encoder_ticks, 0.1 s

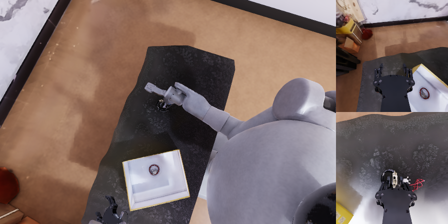R joints 4 -11 17 -78 -22 62 10, 395 -256 44, 28 -5 -96, -16 -99 0, 34. L joints 15 27 -4 -105 -21 36 -9, 458 324 228, 80 -11 -59, -15 -99 -2, 69. Camera 287 -37 1021, 6 -17 -98, -94 -35 0
2090,1924,2236,1162,1792,2759,2163,34,2224,2361,1999,854,1811,2460,1943,69

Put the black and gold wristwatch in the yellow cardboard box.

2089,1948,2212,1182,1865,2749,2113,36,2224,2361,1999,854,1811,2460,1943,69
